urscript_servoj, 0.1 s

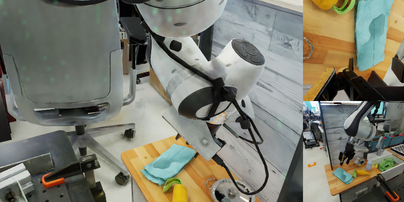R joints -13 63 28 -97 -2 154 -20, 612 216 80, -6 41 -91, -38 84 40, 60. Camera 273 -305 590, 35 78 -52, 91 -41 0
servoj([-0.2344, 1.0961, 0.4930, -1.6923, -0.0348, 2.6965, -0.3542])
rq_move(74)

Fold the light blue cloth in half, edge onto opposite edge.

servoj([-0.0185, 0.7843, 0.3111, -1.9708, -0.1124, 2.8086, -0.0993])
rq_move(1)
